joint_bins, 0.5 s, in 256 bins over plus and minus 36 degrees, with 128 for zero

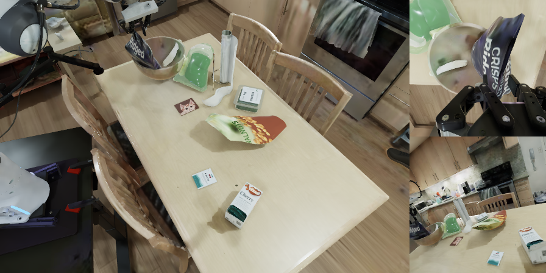R joints 26 37 27 -82 -15 122 -51, 506 550 280, 4 12 -99, -97 -24 -7, 42. Camera 502 -491 915, 16 55 -82, 96 -28 0

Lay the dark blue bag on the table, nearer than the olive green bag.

128 128 128 127 127 129 129 123
